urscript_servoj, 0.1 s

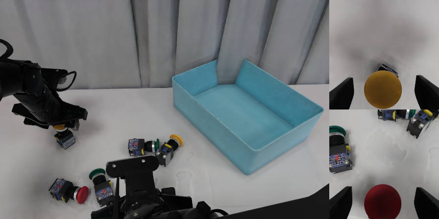R joints 64 115 -63 -67 36 108, 294 30 78, 66 11 -74, 16 -99 0, 67. L joints -8 127 -94 0 40 -1, 512 235 72, 38 -4 -92, -12 -99 0, 66. Camera -4 -12 576, 75 -1 -67, -2 -100 -1
servoj([1.1160, 1.9992, -1.0939, -1.1715, 0.6256, 1.8927]) # right
rq_move(85) # right
servoj([-0.1356, 2.2187, -1.6481, -0.0023, 0.7020, -0.0209]) # left
rq_move(87) # left

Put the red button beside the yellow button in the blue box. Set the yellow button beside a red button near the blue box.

servoj([1.1159, 1.9992, -1.0939, -1.1705, 0.6254, 1.8927]) # right
rq_move(187) # right
servoj([-0.1377, 2.2211, -1.6550, 0.0061, 0.7066, -0.0274]) # left
rq_move(188) # left
